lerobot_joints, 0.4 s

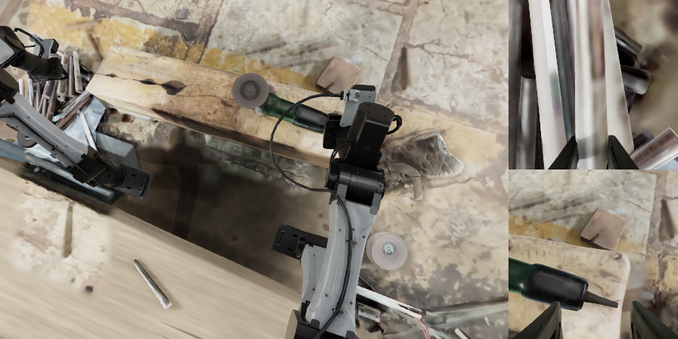R joints 4 65 56 -38 -7 -8, 322 -263 209, 67 18 -72, 26 -96 0, 45. L joints 57 132 86 -35 3 36, 251 680 -52, 13 11 -99, 35 -94 -6, 19. Camera 93 -202 872, 7 14 -99, 34 -93 -10
{"right_j1.pos": 4.4, "right_j2.pos": 65.3, "right_j3.pos": 55.9, "right_j4.pos": -37.6, "right_j5.pos": -7.4, "right_j6.pos": -7.9, "right_grip.pos": 46, "left_j1.pos": 57.0, "left_j2.pos": 131.7, "left_j3.pos": 85.7, "left_j4.pos": -34.8, "left_j5.pos": 2.9, "left_j6.pos": 36.4, "left_grip.pos": 20}

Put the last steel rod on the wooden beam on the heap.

{"right_j1.pos": 4.4, "right_j2.pos": 65.3, "right_j3.pos": 55.9, "right_j4.pos": -37.6, "right_j5.pos": -7.4, "right_j6.pos": -7.9, "right_grip.pos": 44, "left_j1.pos": 57.7, "left_j2.pos": 132.2, "left_j3.pos": 86.9, "left_j4.pos": -32.4, "left_j5.pos": 2.3, "left_j6.pos": 36.0, "left_grip.pos": 0}
